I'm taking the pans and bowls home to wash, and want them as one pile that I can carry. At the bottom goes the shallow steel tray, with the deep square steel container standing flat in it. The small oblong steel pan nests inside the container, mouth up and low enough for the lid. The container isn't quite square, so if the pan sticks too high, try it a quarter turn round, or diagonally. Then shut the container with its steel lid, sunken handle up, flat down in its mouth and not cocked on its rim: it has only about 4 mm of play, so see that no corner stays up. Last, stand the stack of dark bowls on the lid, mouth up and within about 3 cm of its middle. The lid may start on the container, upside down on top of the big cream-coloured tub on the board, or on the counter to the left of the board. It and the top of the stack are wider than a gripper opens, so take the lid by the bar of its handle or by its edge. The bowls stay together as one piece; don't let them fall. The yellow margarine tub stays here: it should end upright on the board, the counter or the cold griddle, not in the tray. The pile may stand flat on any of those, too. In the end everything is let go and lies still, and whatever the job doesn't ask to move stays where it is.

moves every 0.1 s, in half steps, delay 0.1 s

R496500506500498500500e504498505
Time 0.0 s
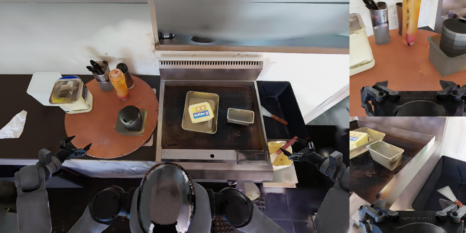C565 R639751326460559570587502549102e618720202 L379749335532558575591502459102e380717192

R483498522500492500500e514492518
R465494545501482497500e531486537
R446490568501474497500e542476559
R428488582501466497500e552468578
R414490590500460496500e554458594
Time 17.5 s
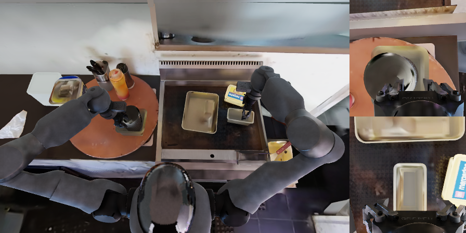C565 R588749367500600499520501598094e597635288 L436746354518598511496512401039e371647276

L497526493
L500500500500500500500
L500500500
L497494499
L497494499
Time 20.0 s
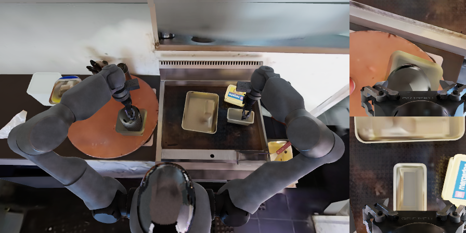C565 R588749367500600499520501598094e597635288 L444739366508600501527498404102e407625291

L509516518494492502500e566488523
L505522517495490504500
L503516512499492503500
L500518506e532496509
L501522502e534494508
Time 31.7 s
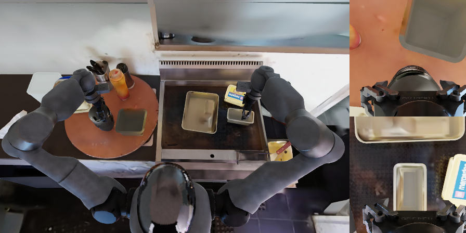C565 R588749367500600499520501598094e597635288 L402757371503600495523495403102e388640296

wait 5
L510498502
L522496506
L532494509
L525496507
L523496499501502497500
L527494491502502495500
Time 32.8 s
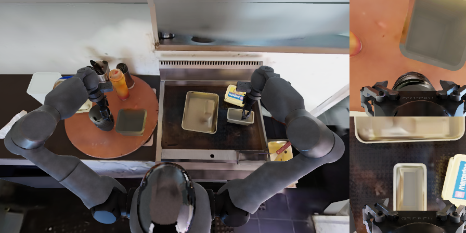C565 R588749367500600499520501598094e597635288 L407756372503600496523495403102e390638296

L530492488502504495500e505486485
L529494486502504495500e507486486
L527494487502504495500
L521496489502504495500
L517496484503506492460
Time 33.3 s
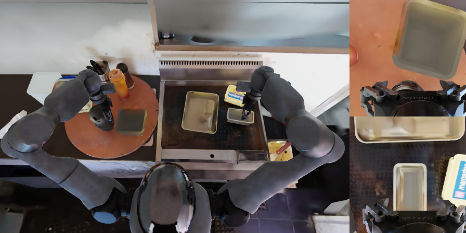C565 R588749367500600499520501598094e597635288 L413754369508600498520496402102e389637292

L519494477504508490460
L517496473504508490460
L517496473504508490474
L517496473504506488486
L515498479502506490494
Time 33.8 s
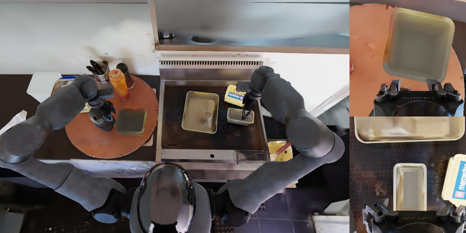C565 R588749367500600499520501598094e597635288 L417753364516599501514498401051e383638286

L515502479502508490500
L518502475505508487500
L517502473505508487500
L520502475505508487500e476512469
L516502480504508490500
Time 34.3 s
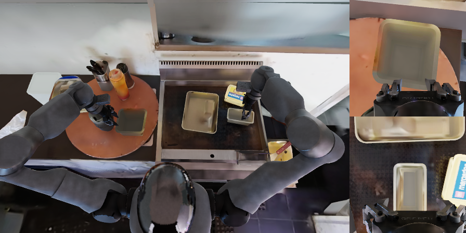C565 R588749367500600499520501598094e597635288 L421752359527596503508501400047e376641278

L514504481502506490500
L515504483504506490500
L515506483504508490500
L515506483504508490500
L512504486502506490500
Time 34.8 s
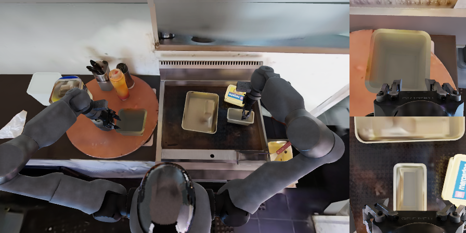C565 R588749367500600499520501598094e597635288 L424753354536593505502504400047e372645273

L512502486503504492500
L508502488502504495500
L511504489502504495500
L509504490501504493500
L509502490501504493500
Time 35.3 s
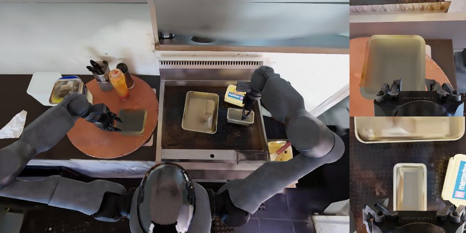C565 R588749367500600499520501598094e597635288 L426754352541591506499507400047e368648269

L507502491502504495500
L507502491502504495500
L507502491502504495500
L508502492502504495500
L510502492502504495500
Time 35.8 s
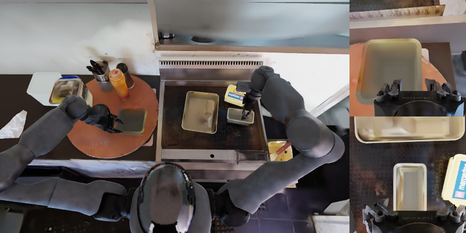C565 R588749367500600499520501598094e597635288 L428754350546589506496508400047e366651267

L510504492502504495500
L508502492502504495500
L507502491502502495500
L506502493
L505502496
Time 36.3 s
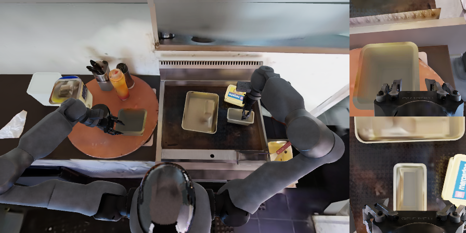C565 R588749367500600499520501598094e597635288 L429755348550587506495510401047e364653265

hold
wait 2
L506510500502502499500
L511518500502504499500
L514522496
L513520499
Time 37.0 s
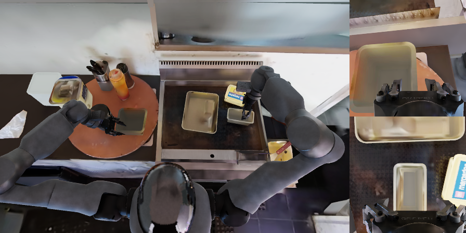C565 R588749367500600499520501598094e597635288 L431757348550586506493511401047e364654266

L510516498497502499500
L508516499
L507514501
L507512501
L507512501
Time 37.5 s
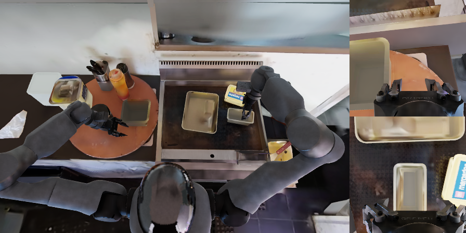C565 R588749367500600499520501598094e597635288 L433761348551586505492511401047e363656269

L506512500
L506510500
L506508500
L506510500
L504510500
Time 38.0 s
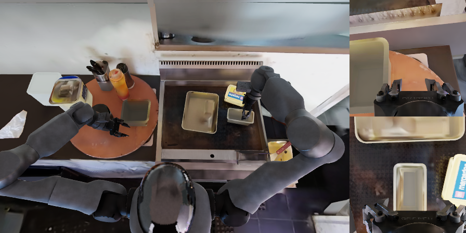C565 R588749367500600499520501598094e597635288 L435764348551586505492511401047e363656271

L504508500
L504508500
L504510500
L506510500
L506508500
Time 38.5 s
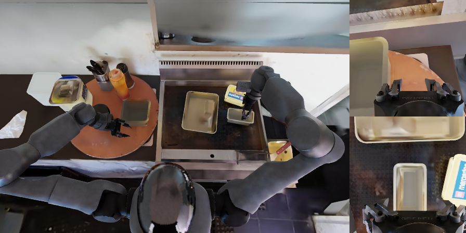C565 R588749367500600499520501598094e597635288 L436766348551586505492511401047e364657272

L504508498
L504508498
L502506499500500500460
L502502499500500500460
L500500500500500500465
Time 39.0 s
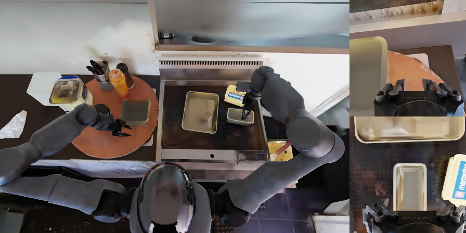C565 R588749367500600499520501598094e597635288 L437767348551586505492511401026e364657273

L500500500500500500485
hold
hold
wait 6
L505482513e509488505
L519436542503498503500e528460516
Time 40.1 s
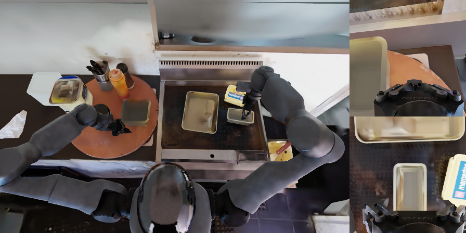C565 R588749367500600499520501598094e597635288 L437766349551586505492510401000e366654275

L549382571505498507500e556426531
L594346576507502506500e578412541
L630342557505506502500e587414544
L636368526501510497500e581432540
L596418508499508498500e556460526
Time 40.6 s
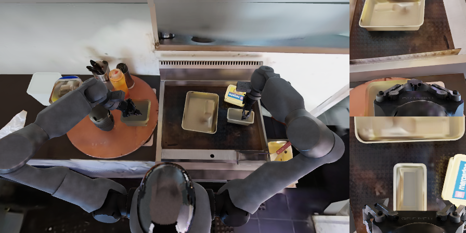C565 R588749367500600499520501598094e597635288 L459734362550586507491513401000e379640281

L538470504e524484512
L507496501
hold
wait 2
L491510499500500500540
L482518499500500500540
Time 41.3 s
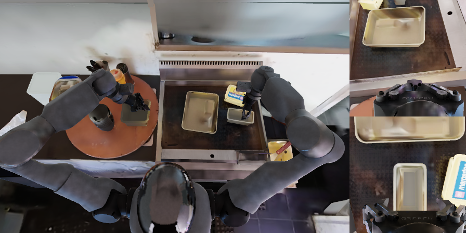C565 R588749367500600499520501598094e597635288 L467728362550586505488513401004e385635284

L478520498499498498538
L478520500499498498518
L478520500500498500506
L487512499
L487512499
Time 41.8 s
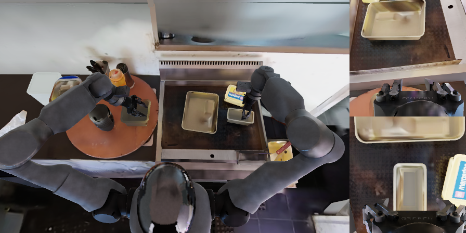C565 R588749367500600499520501598094e597635288 L462733362550586505490512401045e382638283

L483514501
L478520500500498500500
L478520500
L478518498
L478518500499498498500
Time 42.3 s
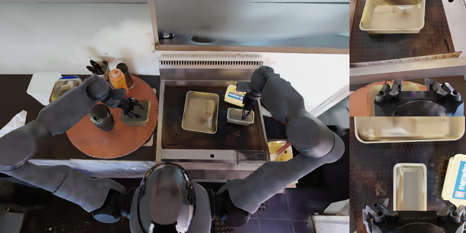C565 R588749367500600499520501598094e597635288 L457737362550587506491512401045e380639283

L480518499
L487512501
L487514499
L483518501500498500500
L478520500
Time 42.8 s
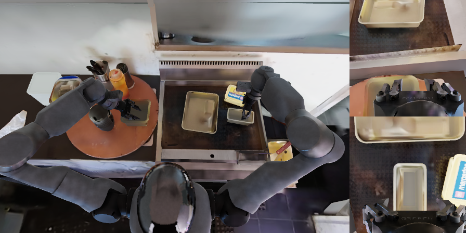C565 R588749367500600499520501598094e597635288 L452740362550586506492511401045e377642282

L478520498
L478520498499498498500
L478520500
L481516501
L481516501500498500500
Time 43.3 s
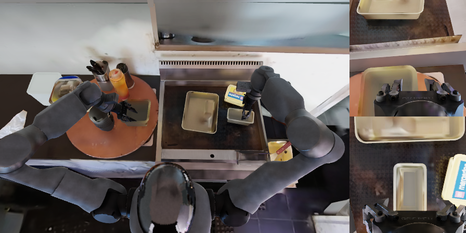C565 R588749367500600499520501598094e597635288 L447745362550586506493511401045e375644281

L482516503
L484516502502498499500
L484514502
L487512499500498500500
L489508500
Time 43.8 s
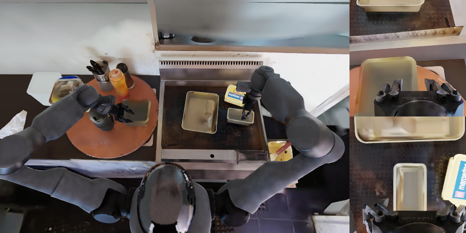C565 R588749367500600499520501598094e597635288 L442750362550587507495510401045e373647281

L490508502
L490508502
L493504503
L493506503
L492506501
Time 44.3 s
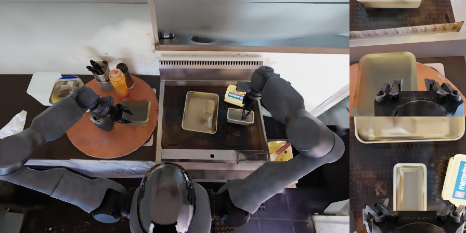C565 R588749367500600499520501598094e597635288 L440751362549587507495511401045e372647280

L491508499499498498500
L492506501
L493506503
L494506500
L494506500
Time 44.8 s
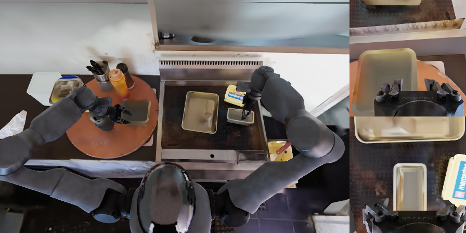C565 R588749367500600499520501598094e597635288 L438753362550586507496510401045e371649280

L494506500
L492508501
L492508501
L492506501500498500500
L494504500
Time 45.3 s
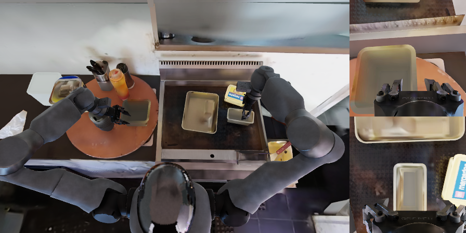C565 R588749367500600499520501598094e597635288 L436755362550586507497510401045e370649280

hold
hold
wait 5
L505510502
L510520504
L512524502500502500500
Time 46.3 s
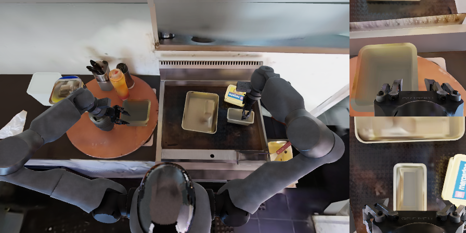C565 R588749367500600499520501598094e597635288 L436757363550586508498510401045e370650281

L512520502
L510516502
L509514501
L509514501
L511514500
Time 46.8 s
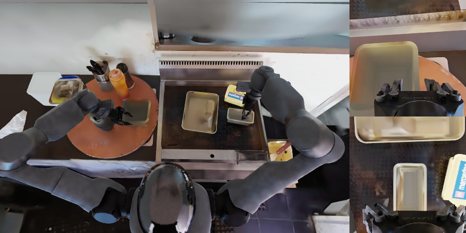C565 R588749367500600499520501598094e597635288 L438761364550586508497511401045e371651284

L509512501
L508510499
L506508500
L508508499
L507508501
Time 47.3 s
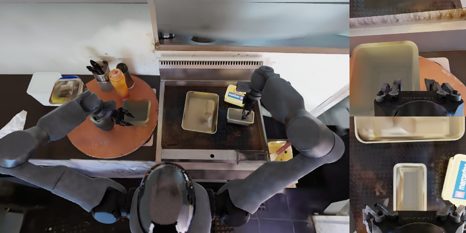C565 R588749367500600499520501598094e597635288 L440764364550586508497511401045e371652286

L506508500
L506508500
L506508500
L508508499
L509508501
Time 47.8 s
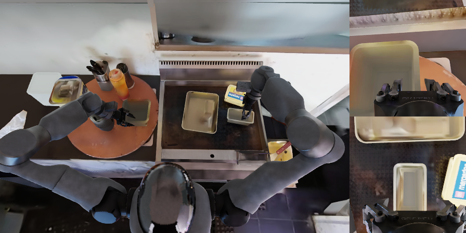C565 R588749367500600499520501598094e597635288 L441765364550586508497511401045e372652287

L509510501
L506510500
L506506500
L504502500500502500460
L504500498500502500460
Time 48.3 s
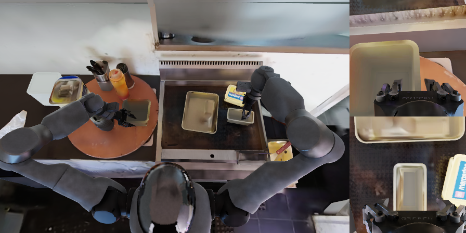C565 R588749367500600499520501598094e597635288 L442767364550586508497510401040e372652289

L502500499500502500467
L502500499500502500487
hold
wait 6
L518452523503500501499e514482503
L574342558503502503499e549442508
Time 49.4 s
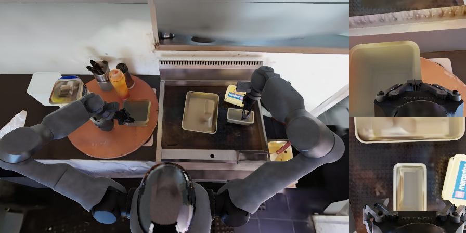C565 R588749367500600499520501598094e597635288 L442767364549587506496510401002e374651289

L638242573508506499499e578414505
L606308562516506496499e550442496
L569380526509504496498e530466494
L523454503e514486498
L520462511
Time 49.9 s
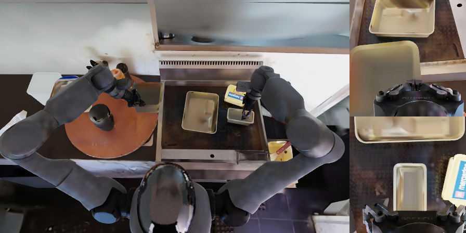C565 R588749367500600499520501598094e597635288 L463731370549587504492510401003e385639291

L502480516506498498500
L501484513
L501484513
L501484513
L502488510
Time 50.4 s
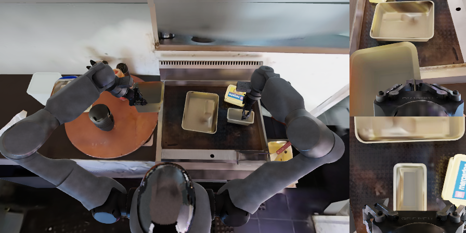C565 R588749367500600499520501598094e597635288 L464729371549587505491511401004e386638291

L502492506
L501494502
L501496502
hold
hold
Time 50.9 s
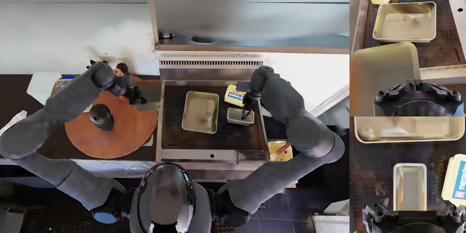C565 R588749367500600499520501598094e597635288 L465728372550587506492512401004e387638291

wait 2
L527498508e512496512
L601496519504502500498e551486544
L695502517505506502498e601480582
L764518484501512502498e637490606
L782538438496516500498e648508607
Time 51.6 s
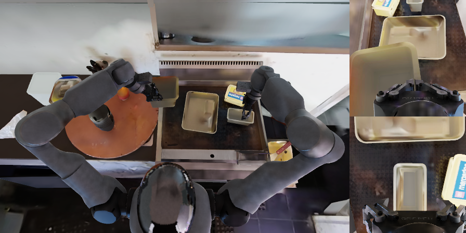C565 R588749367500600499520501598094e597635288 L492727375549587508491514401004e399636301

L740546411493516499498e629522587
L653536426493512499498e586522555
L557516470e535512522
L505504507
L496502510
